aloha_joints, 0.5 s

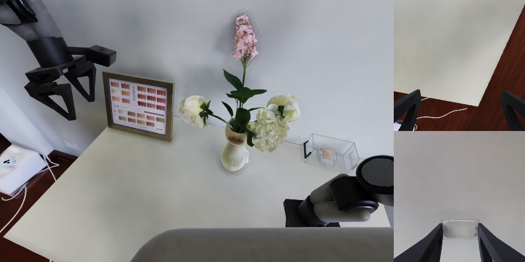R joints -74 74 -112 -128 -60 -18 -44, 228 -186 56, 1 0 -100, 8 100 1, 38. L joints -109 66 -100 -88 28 9 -87, 399 312 313, -21 -15 -97, -98 -2 22, 86. Torso joints 589. Base. Camera 65 61 575, 70 0 -72, 0 -100 0
[-1.894, 1.151, -1.740, -1.534, 0.494, 0.152, -1.524, 0.95, -1.292, 1.289, -1.963, -2.229, -1.055, -0.306, -0.775, 0.42, 0.589, 0.000, 0.000, 0.000]

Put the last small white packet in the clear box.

[-1.894, 1.151, -1.740, -1.534, 0.494, 0.152, -1.524, 0.96, -1.298, 1.289, -1.929, -2.196, -1.023, -0.352, -0.780, 0.29, 0.589, 0.000, 0.000, 0.000]
